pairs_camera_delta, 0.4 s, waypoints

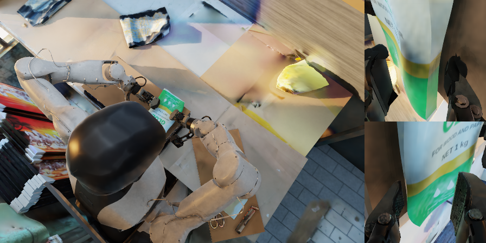R -37 -21 1087, -67 -27 69, -49 -53 -69, 48. L -142 -86 1109, 68 58 45, -51 -7 86, 48. Camera 1198, 0 -27 -96

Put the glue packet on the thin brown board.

R: position x=+40 y=+39 z=-16 rotation rx=+0.4 ry=+0.2 rz=+2.9 grip=-2 | L: position x=+50 y=+37 z=-19 rotation rx=-0.2 ry=+2.1 rz=+3.5 grip=-2
